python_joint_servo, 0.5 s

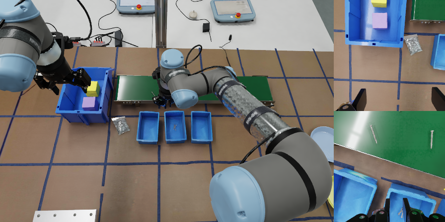R joints 108 -67 92 -116 -88 1, 554 -44 49, 0 0 -100, 31 -95 0, 20. L joints -87 -85 -89 -96 91 0, 461 277 306, 1 -1 -100, 6 -100 1, 88. Camera 77 -17 915, 46 -3 -89, -1 -100 2
right.servo_j([1.890, -1.163, 1.600, -2.030, -1.542, 0.024])
right.gripper.move(0.020)
left.servo_j([-1.513, -1.480, -1.551, -1.675, 1.581, 0.006])
left.gripper.move(0.088)

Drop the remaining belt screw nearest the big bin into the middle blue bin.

right.servo_j([1.939, -0.884, 1.218, -1.916, -1.540, -0.249])
right.gripper.move(0.021)
